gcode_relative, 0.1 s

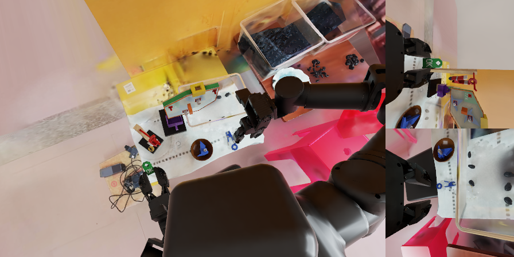R 208 -265 106, -20 3 -98, -16 -99 1, 47. L 260 161 135, 96 -1 -27, -1 -100 -1, 33. Camera 158 26 900, 24 -13 -96, -45 -89 1

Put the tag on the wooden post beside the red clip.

T1 G91 G1 X-0.5 Y-0.1 Z-0.6 A-0.1 B0.2 C-0.1 S47.5
T2 G91 G1 X0.8 Y-2.7 Z8.0 A0.2 B-4.1 C-0.4 S0.0
